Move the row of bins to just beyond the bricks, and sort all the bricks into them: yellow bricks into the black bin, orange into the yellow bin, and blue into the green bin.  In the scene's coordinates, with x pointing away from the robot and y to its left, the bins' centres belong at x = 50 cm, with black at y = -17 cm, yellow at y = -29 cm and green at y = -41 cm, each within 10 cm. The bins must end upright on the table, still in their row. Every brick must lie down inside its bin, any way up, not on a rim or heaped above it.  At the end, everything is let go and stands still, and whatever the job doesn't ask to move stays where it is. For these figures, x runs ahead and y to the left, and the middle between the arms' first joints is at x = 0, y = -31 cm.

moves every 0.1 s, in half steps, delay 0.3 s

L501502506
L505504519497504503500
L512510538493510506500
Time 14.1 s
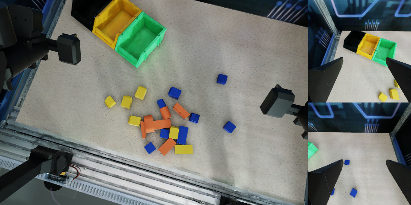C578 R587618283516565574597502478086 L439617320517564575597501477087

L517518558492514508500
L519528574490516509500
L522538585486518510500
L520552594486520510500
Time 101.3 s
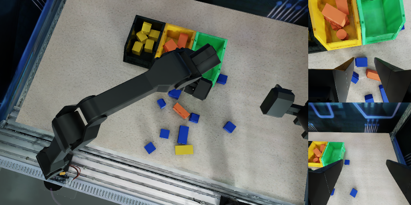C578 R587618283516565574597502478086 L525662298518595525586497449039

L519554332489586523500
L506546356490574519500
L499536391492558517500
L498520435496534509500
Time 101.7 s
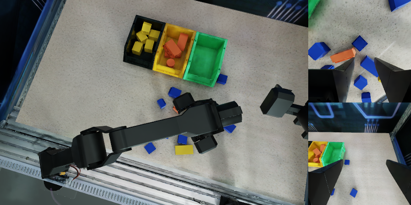C578 R587618283516565574597502478086 L534674263509599507538503408039

L497508474499514504500
L499500494
hold
hold
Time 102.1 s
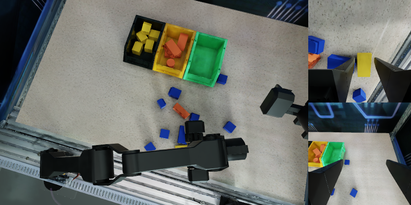C578 R587618283516565574597502478086 L534680244501600500504500400039

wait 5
L500512502
L503524503500498498500
L500528502
L500526500
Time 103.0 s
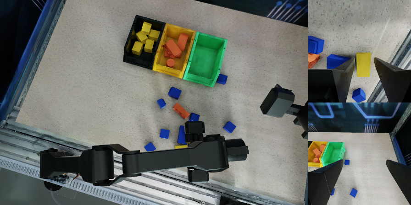C578 R587618283516565574597502478086 L534680244500600500504500400039

L500514500500500500482
L500506500498500500482
L498502500499500502491
L500502500500500500493
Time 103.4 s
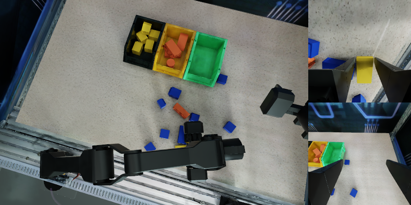C578 R587618283516565574597502478086 L534685244501600500505500400035

L500454500500498500493
L498404500500498500493
L488390532504486491490
L472410567508472483490
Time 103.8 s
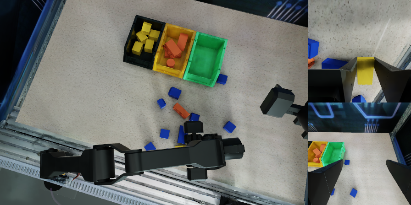C578 R587618283516565574597502478086 L534684245501600500505500400029

L467426587511466479490
L463430590511466479504
L465430590511466479500
L463432590512464481500
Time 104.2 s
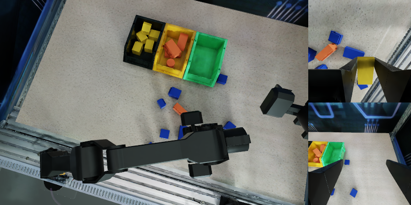C578 R587618283516565574597502478086 L531666253508600504517502402028

L461432591512464481490
L462434592511466479490
L462434592511466479504
L462434592511466479500
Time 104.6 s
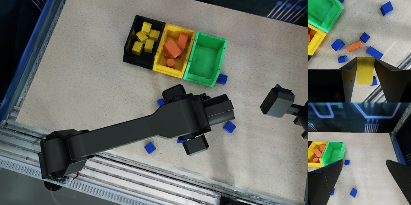C578 R587618283516565574597502478086 L524652271519597516541506409028

L462432592511466479500
L462432592513466478490
L477458555507478488490
L492484518503492495490
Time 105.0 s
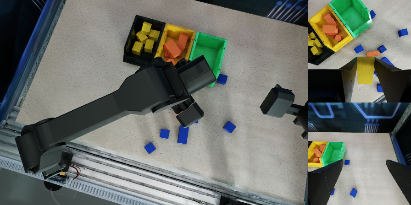C578 R587618283516565574597502478086 L517639289528592529562506422028

L501500498500500500504
hold
hold
L500498502500500500490
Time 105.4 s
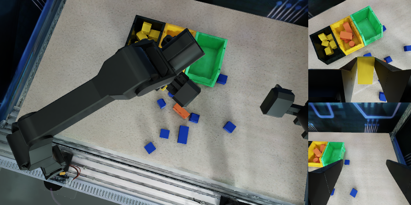C578 R587618283516565574597502478086 L513632298530588537572504431028

hold
L500500500500500500504
hold
hold
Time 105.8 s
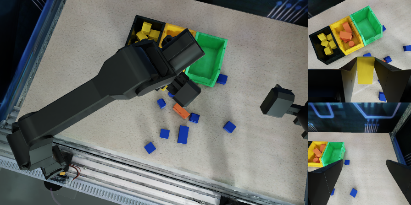C578 R587618283516565574597502478086 L513632299530588536572504431028

L500500500500500500490
hold
L498516523500498502490
L485558585498488507504
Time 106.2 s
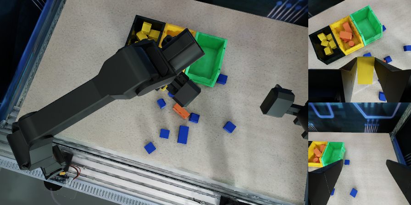C578 R587618283516565574597502478086 L513632299530588536572504431028

L459612655496478516500
L423652697492472518500
L392664699490472519500
L383646662489474515490
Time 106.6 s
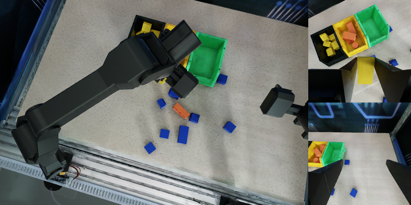C578 R587618283516565574597502478086 L511639309526589537575506435028

L414600599492484510490
L466540538499494502504
L496506507
L502500500
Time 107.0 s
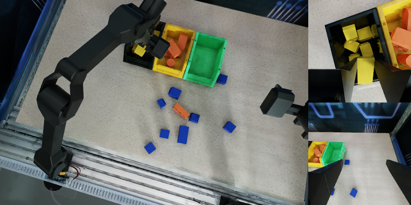C578 R587618283516565574597502478086 L490670344508594534585512449028

L502500500500500500490
hold
hold
L500500500500500500504
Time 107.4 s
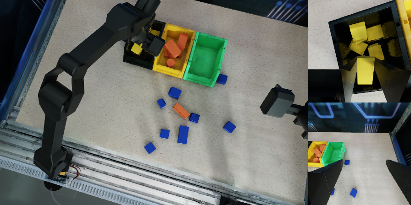C578 R587618283516565574597502478086 L488673346507594534586512450028

hold
L500498500500500500514
L500500498500500500513
L500494498500500500509
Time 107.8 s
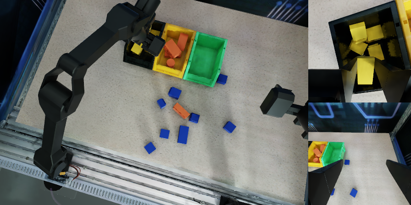C578 R587618283516565574597502478086 L488673346507594534586512450028

L499492496
L496458485
L493430471
L467418469505496495510
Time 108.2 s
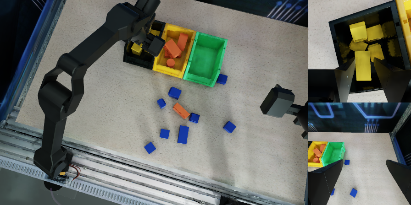C578 R587618283516565574597502478086 L488672346507594534586512450039

L440426474508492492510
L418436480510488491505
L418438480510488491500
L418440480510488489500
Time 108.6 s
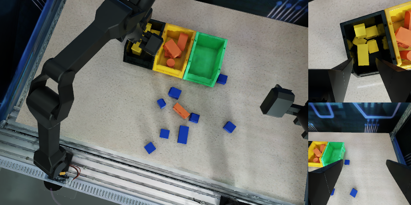C578 R587618283516565574597502478086 L484659341508593535587511451049

L418442478510490489500
L416442478510490491500
L416440480510488491500
L416442480510488491500
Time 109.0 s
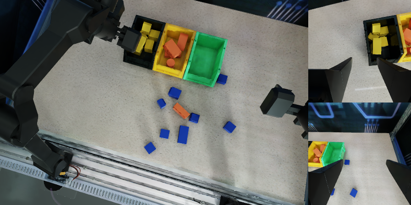C578 R587618283516565574597502478086 L467646337511590543591508460049

L416442478510488489500
L416444478510490489500
L416444478510490491500
L449466488505494495500
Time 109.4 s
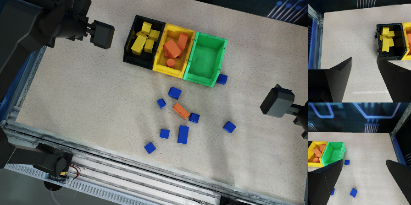C578 R587618283516565574597502478086 L451634334513585550595504468049

L484490496
hold
hold
hold
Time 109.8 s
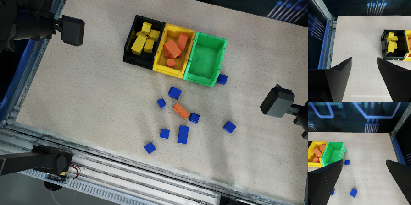C578 R587618283516565574597502478086 L438625331514582555597501474049

hold
R489512505497498503500
R460542512487494512500
R418582519475490523500
R380618514462488528500
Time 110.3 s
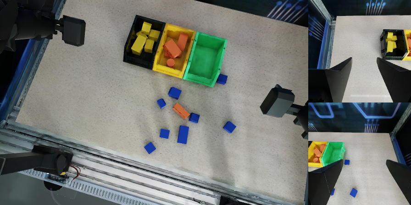C578 R587619283515566574597502478086 L438625330515582555596500473049

R351644497450488529500
R337654470440490524500
R338654439438492514500
R354642414439494503500
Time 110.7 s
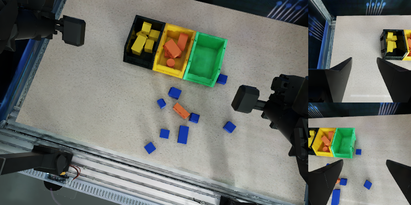C578 R568636285500580560598513483086 L438625330515582555596500473049

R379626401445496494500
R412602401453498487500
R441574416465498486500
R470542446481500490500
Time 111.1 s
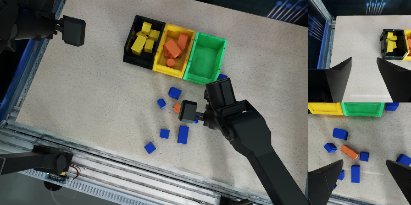C578 R537666272491597521598513482086 L438625330515582555596500473049

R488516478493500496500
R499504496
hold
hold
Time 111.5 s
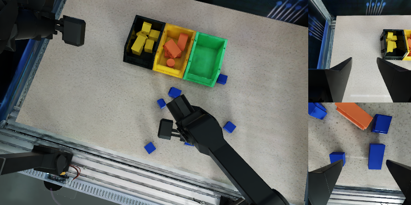C578 R527678257499600500598501482086 L438625330515582555596500474049

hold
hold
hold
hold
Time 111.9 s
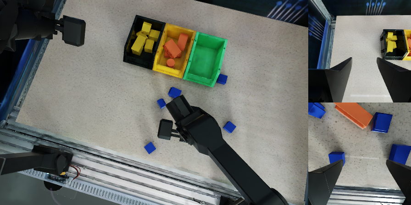C578 R527679257499600500598501481086 L438625330515582555596500474049

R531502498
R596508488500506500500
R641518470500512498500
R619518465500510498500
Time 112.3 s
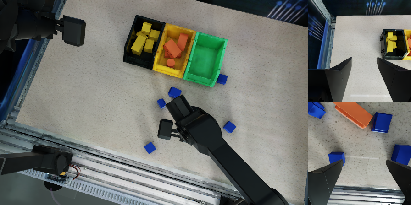C578 R528679257499600500598501481086 L438625330515582555596500474049

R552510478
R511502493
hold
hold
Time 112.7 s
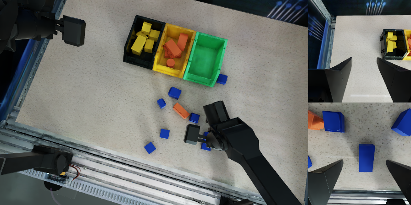C578 R549681252500600500597500476086 L438625330515582555596500474049

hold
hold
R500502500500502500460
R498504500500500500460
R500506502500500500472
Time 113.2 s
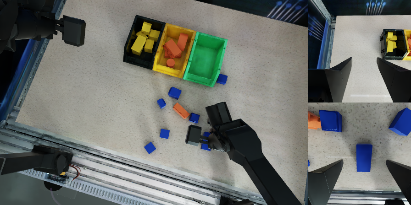C578 R550681252500600500597500476086 L438625330515582555596500474049

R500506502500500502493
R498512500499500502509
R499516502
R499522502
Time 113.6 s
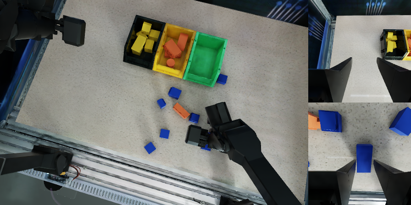C578 R550682252500600500597500476039 L438625330515582555596500474049

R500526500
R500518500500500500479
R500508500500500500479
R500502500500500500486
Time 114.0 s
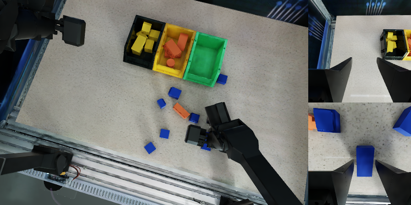C578 R550685252499600500597501476042 L438625330515582555596500474049

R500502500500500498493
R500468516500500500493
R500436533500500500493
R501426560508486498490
